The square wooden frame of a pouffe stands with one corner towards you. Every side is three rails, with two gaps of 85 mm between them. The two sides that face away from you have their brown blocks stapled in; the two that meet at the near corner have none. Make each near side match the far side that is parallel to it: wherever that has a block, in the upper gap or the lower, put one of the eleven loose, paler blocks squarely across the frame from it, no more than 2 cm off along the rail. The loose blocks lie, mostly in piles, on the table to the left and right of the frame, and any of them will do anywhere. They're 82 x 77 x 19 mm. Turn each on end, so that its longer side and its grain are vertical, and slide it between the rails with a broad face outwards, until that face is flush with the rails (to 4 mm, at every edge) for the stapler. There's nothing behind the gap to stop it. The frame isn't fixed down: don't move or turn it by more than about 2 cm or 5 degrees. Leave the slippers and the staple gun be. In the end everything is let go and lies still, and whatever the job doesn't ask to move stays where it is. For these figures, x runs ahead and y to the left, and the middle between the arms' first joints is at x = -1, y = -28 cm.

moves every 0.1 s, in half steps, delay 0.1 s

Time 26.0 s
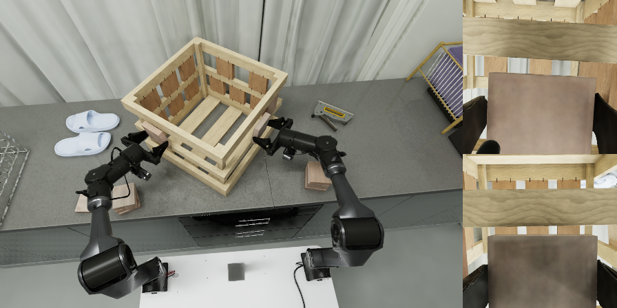C559 R523667375418527551447499415077 L439667369554523581417501555077

R500508508 L502516504
R502512506 L502520502
R504512504 L502520500
R504516504 L500520500
R504518502 L500518500
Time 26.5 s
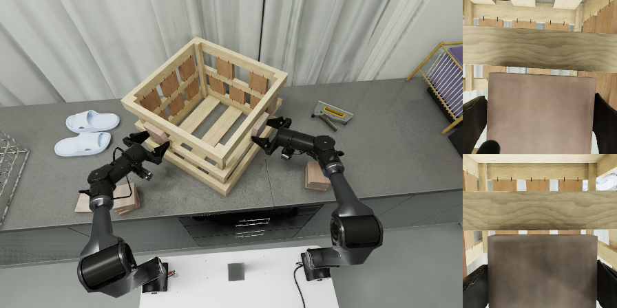C559 R522668376419526552446500416077 L440669370553523581416501555077

R504514502 L500516500
R504510502 L502512498
R504508500 L502510498
R504508500 L502508498
R504508500 L502508498
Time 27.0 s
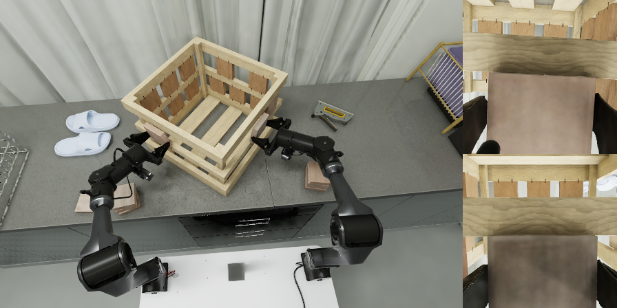C559 R522669376419526552446500416077 L439670370553523581416501554077

R504508500 L502508496
R504508500 L502506498
R504506500 L502506498
R502506500 L502506498
R502506500 L502506498
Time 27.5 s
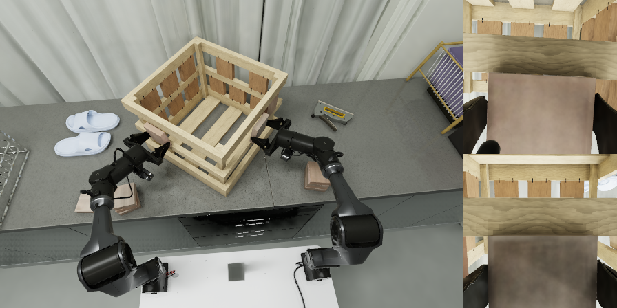C559 R522669376419526553446501416077 L439670370553523582416501554077

R502506500 L502506498
R500506500 L502504498
R500506500 L502504498
R500504500 L502504498
R500504500 L500504498
R500504500 L500504498
R500504500 L500504498
L500504498
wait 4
L502502500
R498502502
R494502504 L504502504
R494500506 L506500506
R490500508 L508500508
R488500509 L510500510
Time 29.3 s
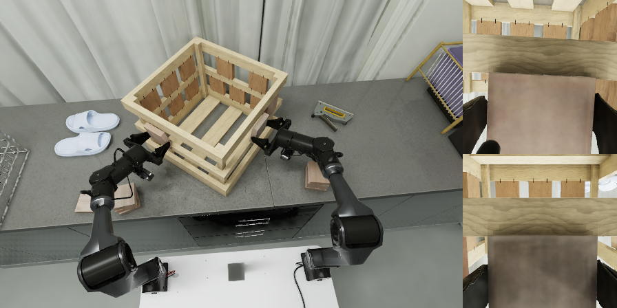C559 R522669376419526553445500416077 L439670370552523582416501554077

R488500509 L509500512
R488500509 L509500512
R488500509498498496490 L509502512496502504490
R488502509494498492490 L509502514492502508490
R488502509493498488490 L507502516488500509490
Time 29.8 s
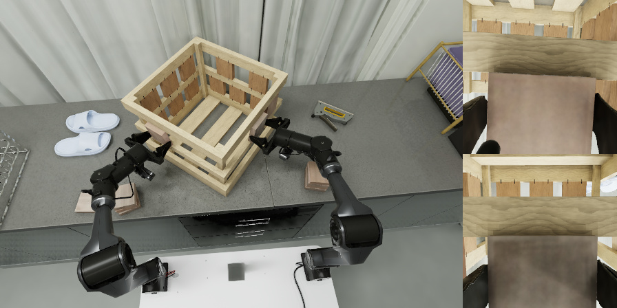C559 R521669377420528553444500417077 L440670370553525581416501554077

R487504511491498488490 L507502516485500511490
R490504510494498492490 L503502514490500510490
R492502508 L501502512496500506490
R494502508 L499502512
R494502506 L499502512
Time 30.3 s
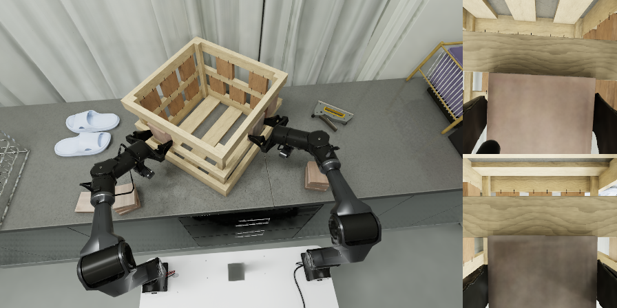C559 R520669377422535552445500416077 L441670371552533579416501555077

R494502506 L499502512
R494502506 L499502512
R496502506 L498502510
R498502504 L498502508
R500502504 L496502508
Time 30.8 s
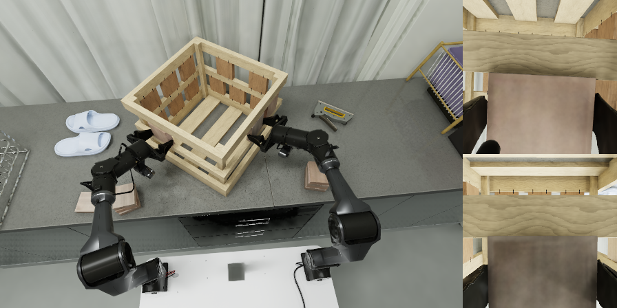C559 R519669378421535551446500416077 L442670372553533579417501555077

L496502506
L496502504
L494500504
L494500504
L496500502
L496500502
L496500502
hold
R500502500500500498514 L498500500500498500514
R500502500500500498514 L498500500500498500514
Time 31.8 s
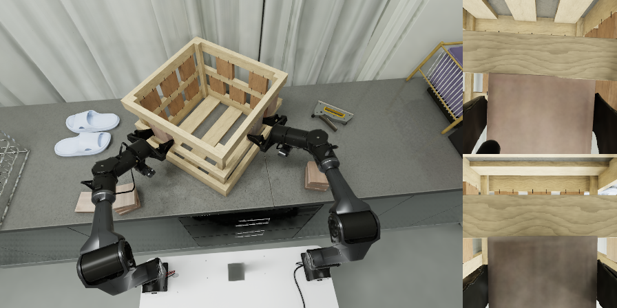C559 R519669378421535551446500416079 L442670372552533579417501555078

R500500500500500500510 L498500500500500500510
R500480494 L504484494
R498474492 L506480492506502500500
R496476492 L506480494
R496476492 L506482494
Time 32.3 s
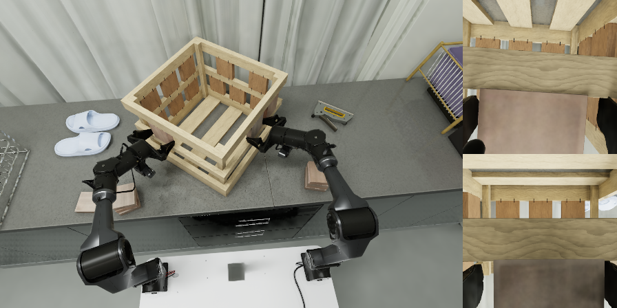C559 R519673379422538550446500416090 L441673373551535579416502554090

R513478485 L495484482
R527484477 L483486469
R543496470511496486500 L472498459507504520500
R553506470523492469500 L464512456512508543500
R568520467539486444500 L454526452517514573500
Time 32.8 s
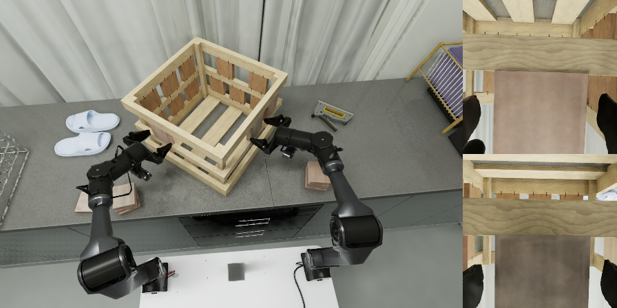C559 R523669375422536551447505416090 L439670368551534579417495555090

R578532465549480428500 L448538450520520591500
R588542466552476416500 L440546447517524601500
R592546466550474412500 L436552447515528603500
R596550468544470410500 L432554447509532605500
R599552470540470408500 L428556449505536604500
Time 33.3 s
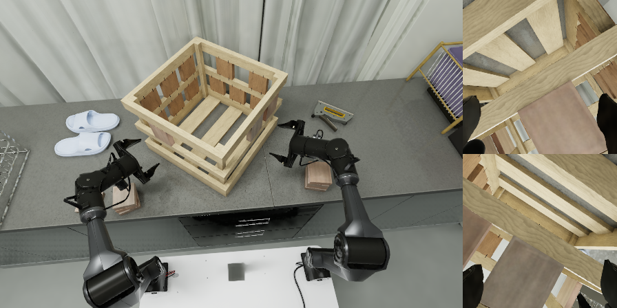C559 R538672366435553555476554419090 L430675356539552577449443564090

R601552473534466405500 L426558449499540602500
R603554473528464405500 L424556451497544602500
R605556473522460405500 L422554452491550600500
R607556475516456405500 L422552452487554600500
R607556477510452404500 L420552454484560595500
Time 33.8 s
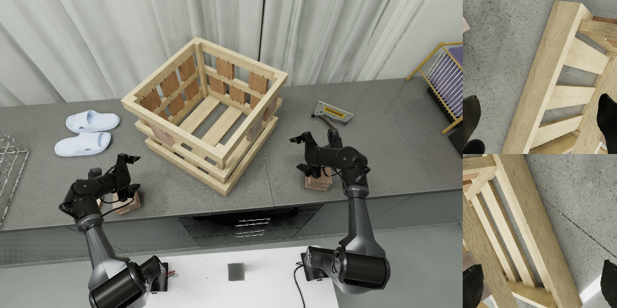C559 R556680358459573555537568437090 L419684344522572565519431570090

R607556477504448404500 L420552456480564593500
R605556477496442406500 L420550458474570589500
R603554479490440407500 L422550462470576587500
R591548484488440417500 L431546471468574577500
R578544492483442425500 L441542479469570567500
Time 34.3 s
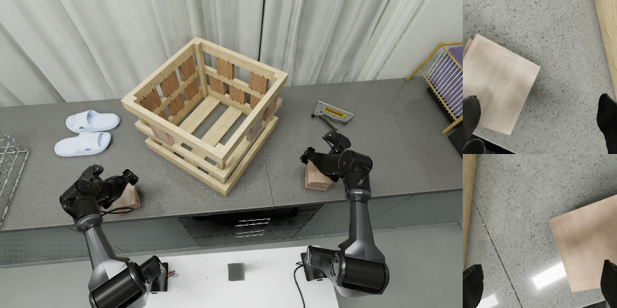C559 R574688350488589544591527470090 L408694333504589545584473547090

R556538499485454443500 L452532492476554551500
R542534506486466457500 L460524500482542539500
R534526512491480472500 L466516504489524526500
R529522513493490480500 L468512507493512520500
R527520513495496484500 L470510509497506516500
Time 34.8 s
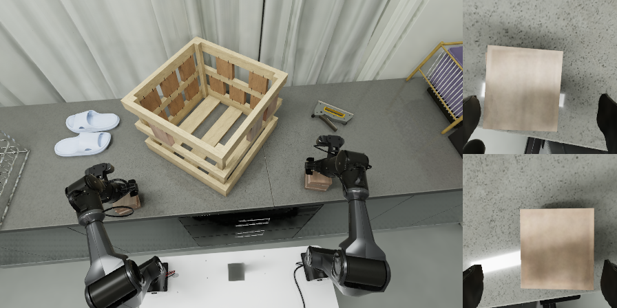C559 R578691348498592538599506492090 L406697330498594535597493524090

R527520513495500486500 L470510509497504514500
R527518515497500488500 L470510509497502514500
R527518515497500488500 L470510509497502514500
R523514513498500490500 L474506509499502512500
R516508511500500492500 L482502507502502508500
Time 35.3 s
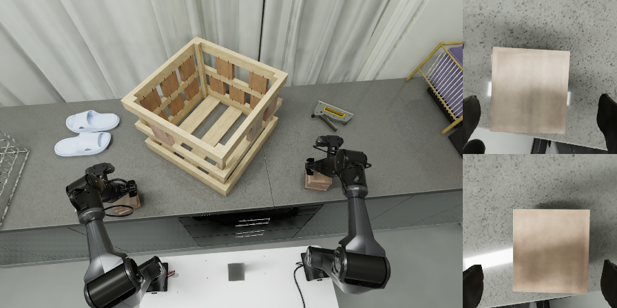C559 R580693349501593536600502493090 L403698331495594534597497523090

R510504506 L490500506
R504502502 L494500502
hold
hold
hold
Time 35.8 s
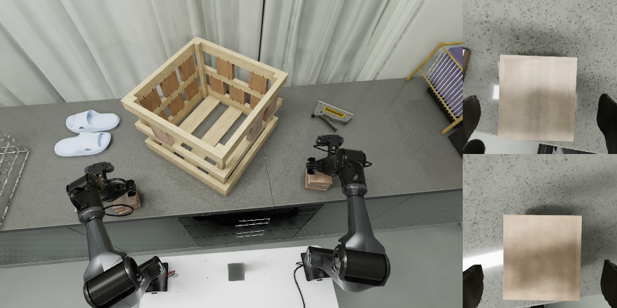C559 R581694349503593536600500493090 L402698331494594534598499522090

R502514506498502500500 L496514506498498500500
R501526512496502498500 L495528512494498498500
R502524510 L496526510494496498500
R502524510 L500528508
R502522510 L502528506
R502522510 L502528506
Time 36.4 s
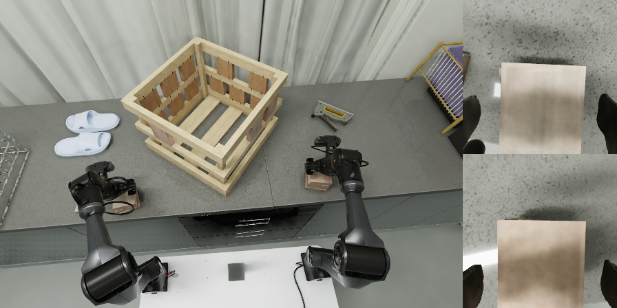C559 R582698351504594534600498493090 L401702333493594532597499523090

R500520508498502500500 L504526504
R500512506 L504520502
R500512506 L504518502
R500512506 L504518502
R502514506 L506520502
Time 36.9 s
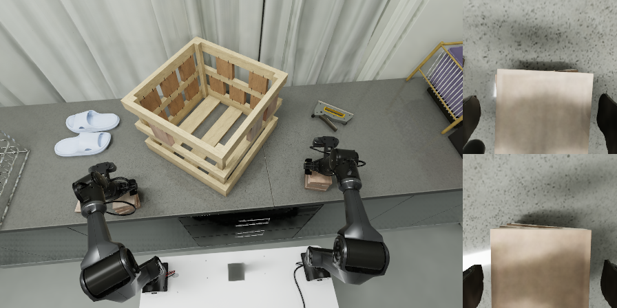C559 R582702353504594533600498492090 L400706335493594532597499523090

R502512504 L506520502
R500508502 L506514500
L504508498
L506504496
L506504496
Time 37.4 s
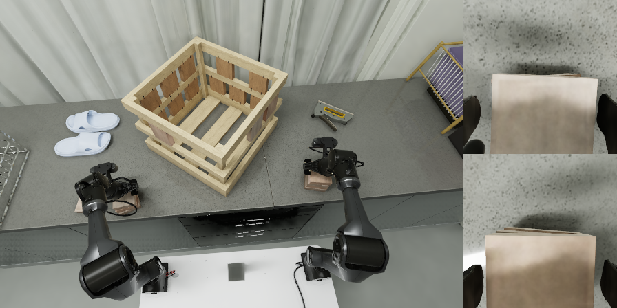C559 R582704354504594533600498492090 L400708336493594532597499523090

L506504496
L506504496
L504502496
L504500498
hold
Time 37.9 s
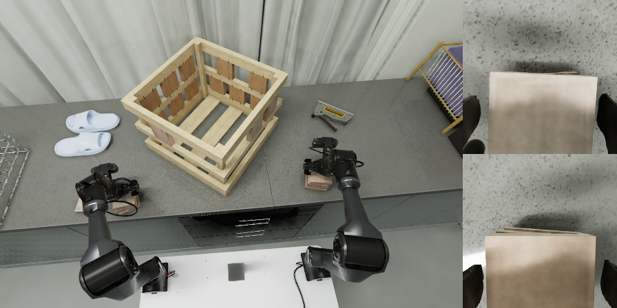C559 R582704354504594533600498492090 L401709335494595532597499523090

hold
hold
hold
R500498498500500500470 L500500498500500500470
R500498498500500500470 L500500498500500500470
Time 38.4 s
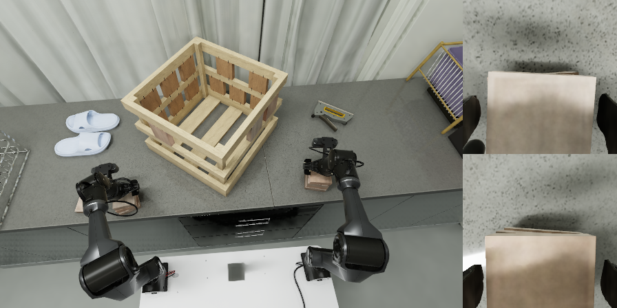C559 R582704354504594533600498492083 L401709335494595531597499523083

R500498500500500500484 L500498498500500500484
R500498500500500500484 L500498500500500500484
R500498498500500500484 L500500500500500500484
R500488498502504502490 L500488500502496498490
R498478500506508506490 L502476500506490496490
R486466499513524521490 L512464501519470485490
R476454501522540535490 L522454505533450473490
R456444502530554555490 L542446510546434460490
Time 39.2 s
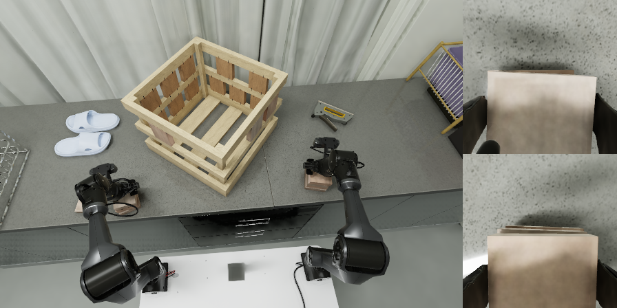C559 R581702353503593535599503485077 L402706335494593535595494531077

R438442501533560568490 L555446513552428448490
R424444501531560575490 L567442517555428440490
R416442502528558581490 L573440519555430434490
R410440504522552585490 L579438522551438426490
R406440506516548589490 L585438524550444420490
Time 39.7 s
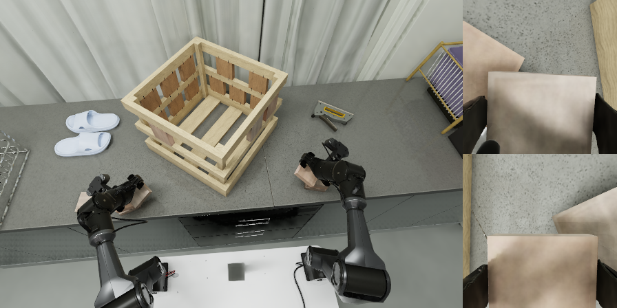C559 R566691351479580556569553450077 L417694335501576565555445563077

R400440505508542590490 L589436526546452414490
R400440505504538594490 L589436526540458408490
R398440505496534596490 L589436526532464403490
R400440503490530596490 L589434526527470399490
R400440503480524597490 L589436524515476395490
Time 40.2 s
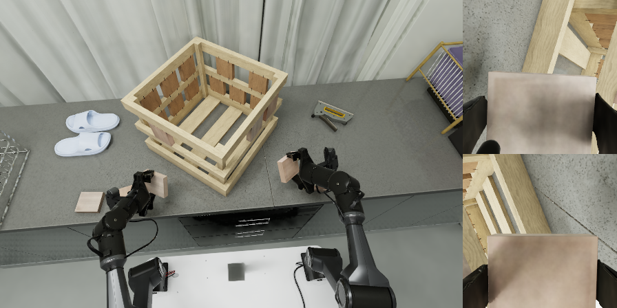C559 R548683349455563563519576438077 L435685336517555582502417555077

R400440503474522597490 L587436524507482390490
R400440503466518597490 L587438524497486390490
R402444504458516594490 L587440524489488389490
R406448504450514592490 L583444524479490389490
R408454506442512589490 L579450526471492389490
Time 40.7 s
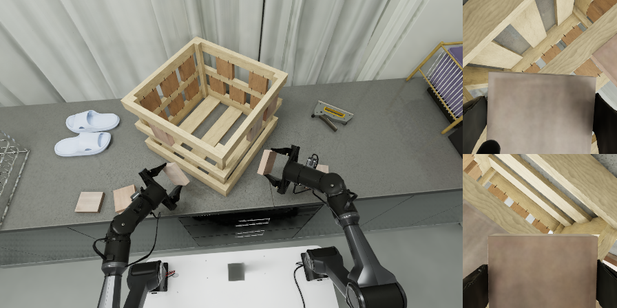C559 R528674347431542559468556423077 L455674338540534585443436552077

R420460506442510581490 L569458525467492398490
R432464509447510572490 L559464527464492408490
R450470508459506554490 L541472526469494431490
R464474508468504541490 L529476523476494449490
R476478505481500527490 L517480519487496467490
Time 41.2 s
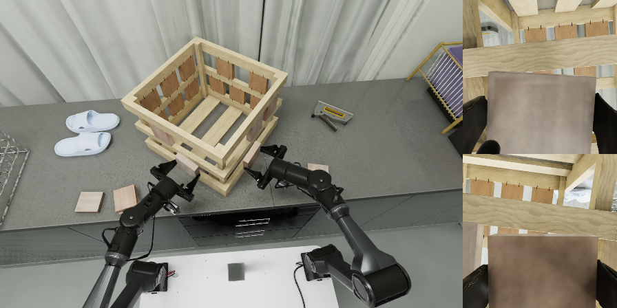C559 R515669349421529554445508417077 L467670341552524582417491555077

R484480503489498520490 L511482515493498480490
R486478501495498516490 L507486512497500486490
R488478499497498514490 L510488510496502490490
R488478499497496514490 L510488508496502492490
R488480499497496512490 L510488508496502492490
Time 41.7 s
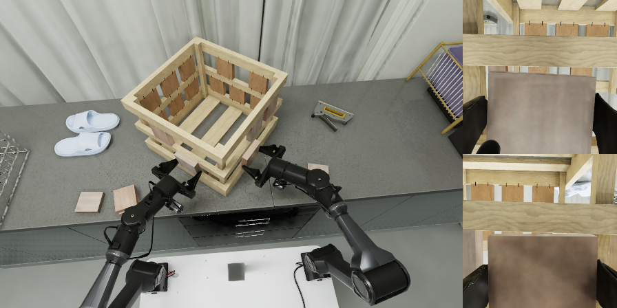C559 R514669349421528555444503417077 L468669342552523582416497554077

R488482497498496510490 L508490506498502492490
R490486496500496506490 L506494502
R494490496 L506496500
R496494498 L502496498
L502498498
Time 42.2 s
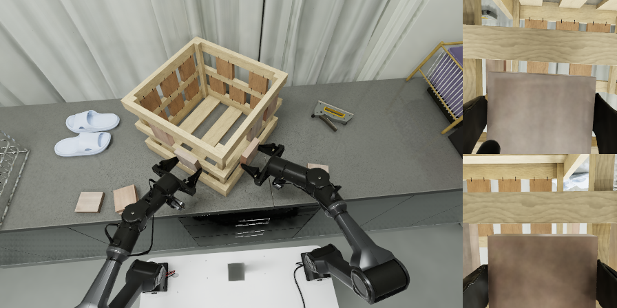C559 R513667349419525554445500417077 L468668344552522582416500554077

hold
hold
hold
R494500504 L504500504
R488500505502500500490 L508500510
R481500511 L511500517498500502490
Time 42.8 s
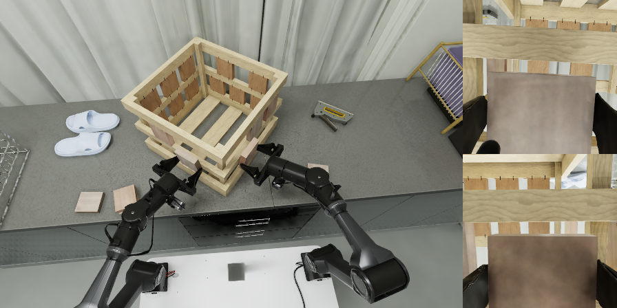C559 R512667349418525552446499416077 L469668344553522582416501554077

R479498517504502500490 L513500521
R487498515 L507500514
R491498514 L503502514
R491498512 L501500514
R494496510 L499498512
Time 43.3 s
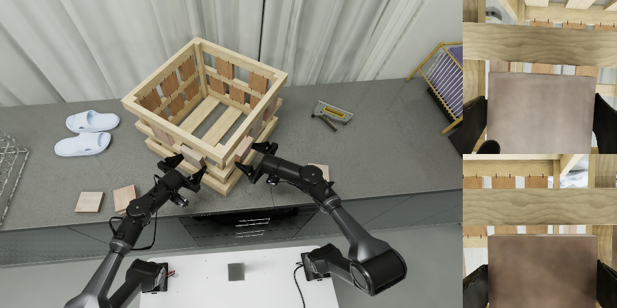C559 R508667351418524552446500416077 L472668346554523581417501556077

R496498508 L498498508
R498500506 L498500506
R500506504 L498506506
R502510502 L498512504
R502512500 L496514502
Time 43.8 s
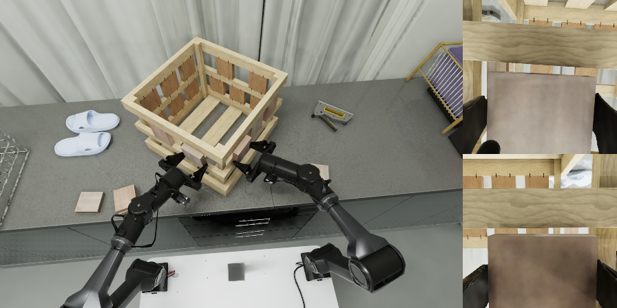C559 R507667352418524552446500416077 L473668348554523581417501555077

R504516500 L496518500
R504518498 L498518498
R504514498 L498516498
R502512498 L500512498
R502510498 L500510498
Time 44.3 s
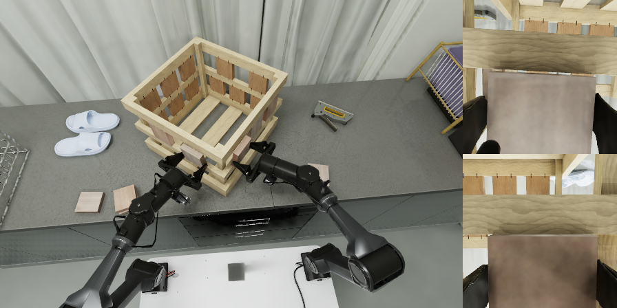C559 R507669353418523553446500416077 L472669349552522582416501554077

R502508496 L500508496
R502508496 L500508496
R502508496 L500506496
R502506496 L500504496
R502506496 L500504498
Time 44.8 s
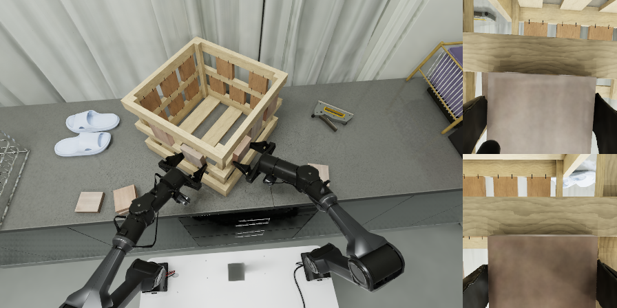C559 R507669353419523553445501416077 L472670348552523582415501553077

R502506496 L500504498
R502504498 L500502498
R502504498 L500502498
R502504498 L500504498
R502504498 L502504498
hold
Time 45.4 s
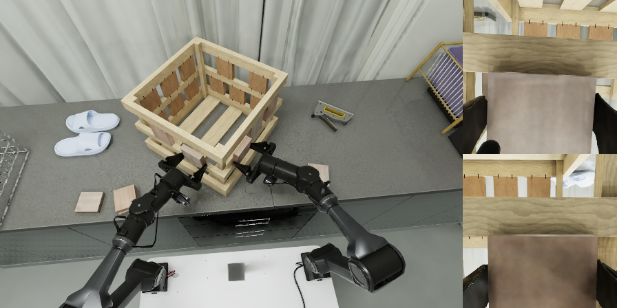C559 R507669352419523553445501416077 L472670348552523582416500554077

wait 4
R498502502
R496502502 L502502502
R494502504 L504502504
R492502508 L506500506
R488500509 L508500508
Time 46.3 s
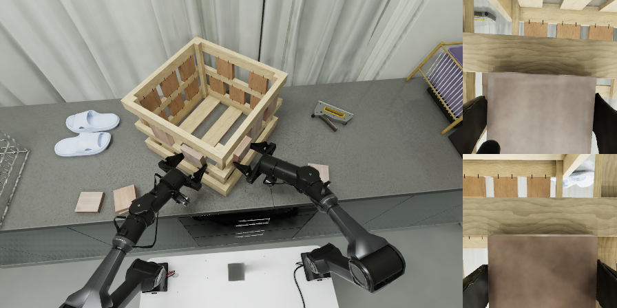C559 R507669352419523553445501416077 L472670348552522582416500554077

R486500509 L507500512
R485500511 L507500512
R487500511 L505500512
R487502511498498494490 L505500514494500504490
R487502513494500492490 L505502514492500506490
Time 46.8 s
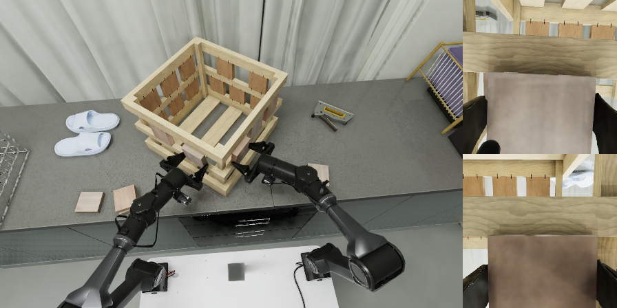C559 R505669353419524553446501416077 L473670349553523582416500554077

R487502513493500488490 L505502516488498507490
R487504515491500484490 L505502516486498509490
R491504514495500488490 L503502514490498506490
R493502512496502494490 L499500514494496504490
R496502510 L497500512
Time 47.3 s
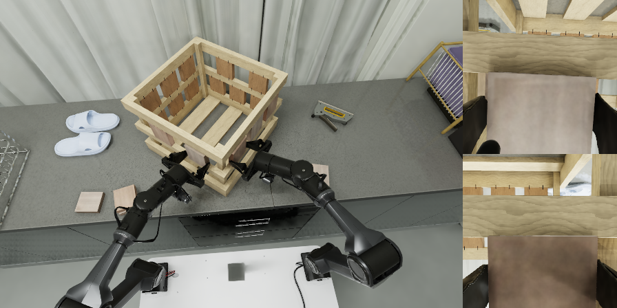C559 R504669353420532551447501415077 L474670350553530579417500555077

R496502510 L497500512
R496502510 L498500510
R496502510 L498500510
R498502510 L498500508
R500502510 L498500508
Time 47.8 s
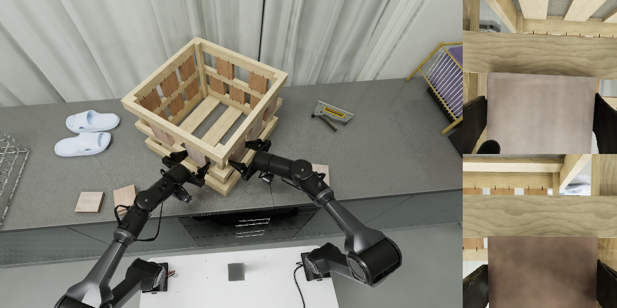C559 R503669353420532551447501415077 L475670350553531579417500556077

R502502508 L496500506
R502502506 L496500506
R502502504 L496502504
R502502502 L496500504
R504502502 L496500504
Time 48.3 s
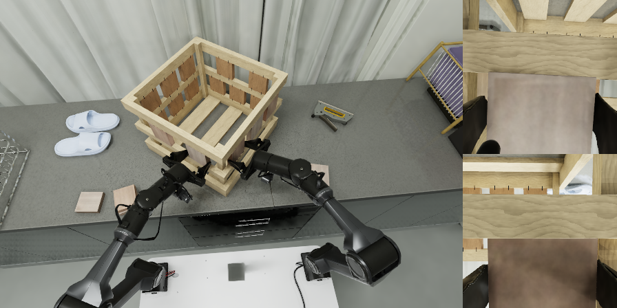C559 R503669354420532550447501415077 L475670350553531579417500555077

R502502502 L496502504
L496500502
L496500502
L496500502
L496502502
L496502502
hold
R502500500500500500514 L498500502500500500514
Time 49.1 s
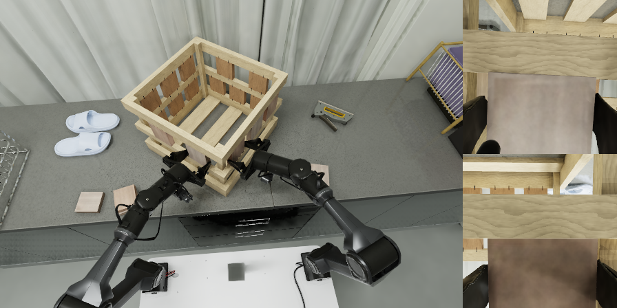C559 R503669354420532551447501415077 L475670351553531579417500555077

R502500500500500500514 L498500502500500500514
R502500500500500500510 L500498500500500500510
R502484498 L500482498
R502480498506500502500 L500478496506500498500
R502480498 L500480496506500498500
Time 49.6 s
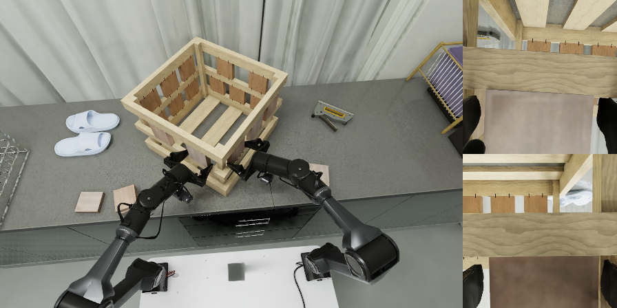C559 R503672354421535550447500415090 L475673351552534578416501555090

R515480489 L491480484
R529480479 L481480469
R543490476517496489500 L468496462513504519500
R551506472527494473500 L458516460520508541500
R565520477544490452500 L442532465529510569500
